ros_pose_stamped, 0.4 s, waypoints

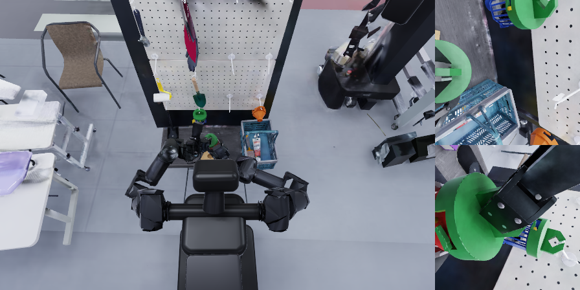R 460 15 250, 83 46 -32, 54 -80 25, 63. L 442 40 330, 63 -41 -66, -39 -90 19, 8. Camera -184 -17 1480, 46 1 -89, 0 -100 0
right_pose: {position: {x: 0.4597, y: 0.0147, z: 0.2503}, orientation: {x: -0.753, y: -0.306, z: -0.578, w: 0.068}}
right_gripper: {position: 0.0627}
left_pose: {position: {x: 0.4415, y: 0.0403, z: 0.3301}, orientation: {x: 0.899, y: -0.145, z: 0.378, w: 0.167}}
left_gripper: {position: 0.0082}

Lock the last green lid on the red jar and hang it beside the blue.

right_pose: {position: {x: 0.4596, y: 0.0147, z: 0.2502}, orientation: {x: -0.753, y: -0.306, z: -0.578, w: 0.068}}
right_gripper: {position: 0.0218}
left_pose: {position: {x: 0.4453, y: 0.0364, z: 0.3259}, orientation: {x: 0.912, y: -0.153, z: 0.353, w: 0.141}}
left_gripper: {position: 0.0000}
